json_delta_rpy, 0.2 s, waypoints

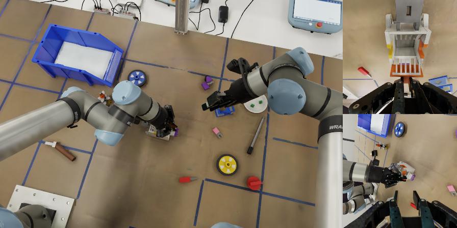R 535 -193 250, -28 61 -74, 31 -67 -67, 38. L 474 -84 104, -2 -50 -87, 100 -4 0, 12. Camera 256 -122 972, 30 7 -95, 22 -98 0

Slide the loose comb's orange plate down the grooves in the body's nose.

{"right": {"position": {"x": -0.2, "y": -0.1, "z": 0.0}, "grip": 0.44}, "left": {"position": {"x": 0.1, "y": 0.0, "z": -3.0}, "rotation": {"roll": 0.0, "pitch": 0.1, "yaw": 0.0}, "grip": 0.00}}
